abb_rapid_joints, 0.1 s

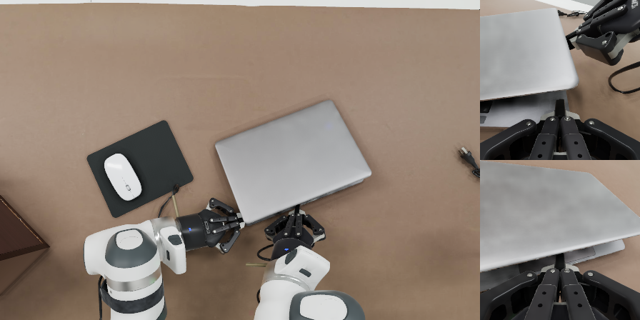R joints -43 -21 86 -145 -57 153 89, 431 -122 57, 68 -24 -69, 3 -93 36, 0. L joints -45 13 9 -142 -122 124 144, 408 -10 24, 18 -92 -35, -94 -26 20, 0. Camera 454 20 879, 11 -2 -99, -1 -100 1
T_ROB_R: MoveAbsJ [-43.2,-20.6,86.3,-145.4,-57.3,153.2,89.0], vmax, fine, tool0;
T_ROB_R: g_MoveTo 0.0;
T_ROB_L: MoveAbsJ [-44.7,12.9,8.9,-141.7,-122.4,124.4,143.7], vmax, fine, tool0;
T_ROB_L: g_MoveTo 0.2;

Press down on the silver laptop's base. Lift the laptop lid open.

T_ROB_R: MoveAbsJ [-40.6,-17.4,83.1,-144.1,-55.7,150.3,83.8], vmax, fine, tool0;
T_ROB_L: MoveAbsJ [-45.0,15.3,8.7,-140.9,-123.0,124.9,144.6], vmax, fine, tool0;
T_ROB_L: g_MoveTo 0.0;
